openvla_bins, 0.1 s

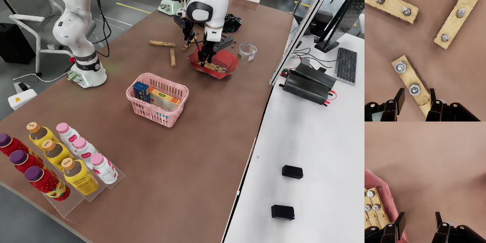R 132 -325 1086, -7 59 80, -74 51 -44, 50. L 38 -594 1437, -7 57 82, -46 -74 48, 44. Camera 852, 6 -59 -80

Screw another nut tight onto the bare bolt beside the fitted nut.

128 128 128 128 128 128 142 128 132 133 129 126 125 123
